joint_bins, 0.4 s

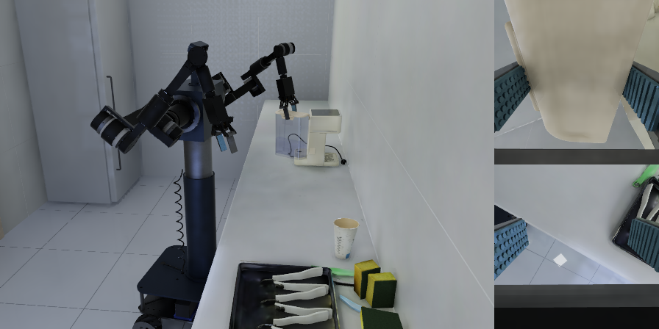R joints 52 -1 -109 101 123 -20, 354 -493 348, 31 -2 -95, 62 -75 22, 84. L joints -34 25 -101 74 -103 -17, 454 338 282, 24 -9 -97, 38 92 1, 69. Torso joints 188. Base. Camera 781 -1947 852, -23 91 -34, 97 24 0

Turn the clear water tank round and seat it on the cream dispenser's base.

128 128 128 128 128 128 255 129 110 129 124 126 183 84 128 128 128 128
